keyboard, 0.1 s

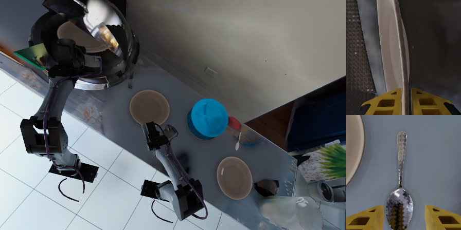R 196 892 220, 39 85 35, 69 -1 -73, 36. L -234 719 576, 2 46 89, 0 89 -46, 5. Camera 988, 26 89 37, 96 -28 0

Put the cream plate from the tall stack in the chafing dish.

L> f3 x5
